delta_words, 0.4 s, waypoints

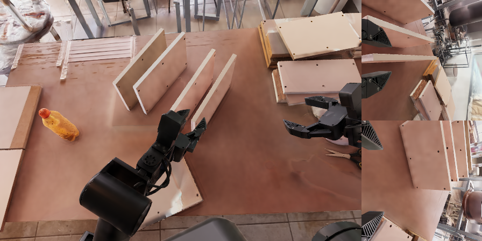R 306 680 345, -54 60 59, 74 1 67, 103. L 3 635 306, 44 48 76, 84 7 -53, 46. Camera 871, -5 90 43, 100 6 0

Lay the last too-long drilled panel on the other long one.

L right 63 down 1 away 121 tipnear 9 ccw 2 tipleft 1 close 1
